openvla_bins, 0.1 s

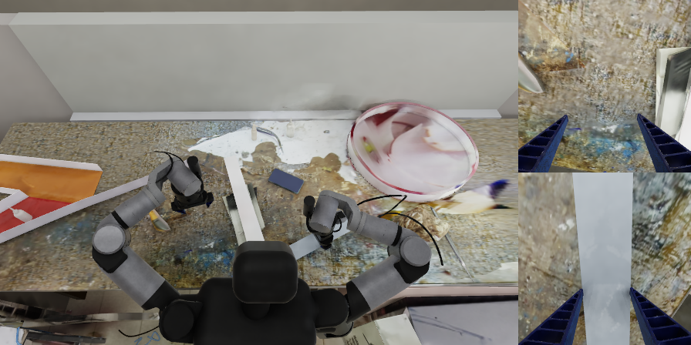R 231 261 1125, 15 47 87, 45 75 -48, 60. L -251 144 1136, -3 44 90, 96 -24 15, 89. Camera 1160, 0 -55 -84

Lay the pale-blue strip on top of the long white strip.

117 124 130 128 120 116 47 124 128 127 128 128 128 223
